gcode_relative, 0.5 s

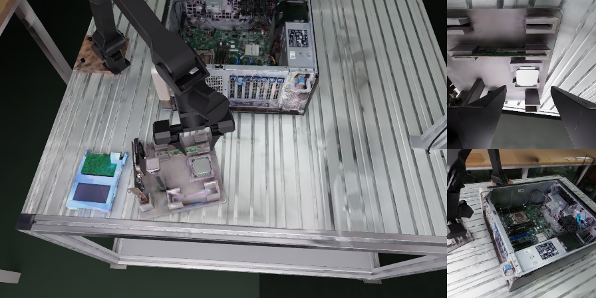R 430 -64 77, 27 -19 -94, 60 80 1, 60. Camera 710 -277 749, -31 34 -89, 74 67 0

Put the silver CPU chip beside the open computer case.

G91 G1 X5.1 Y-3.4 Z-17.3 A-0.4 B0.0 C1.2 S61.4
